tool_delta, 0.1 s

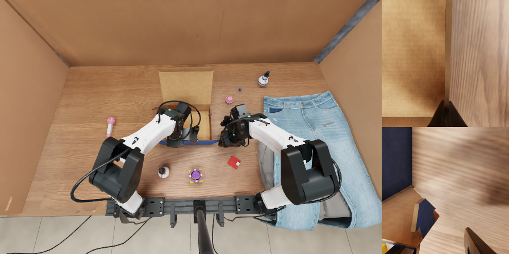R 140 781 221, -37 93 -6, 92 37 12, 34. L -74 765 231, 0 100 -1, 0 -1 -100, 2. Camera 826, -1 93 36, 100 1 0

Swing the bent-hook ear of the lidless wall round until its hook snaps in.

R532498497501501498501 L500500500500500500498
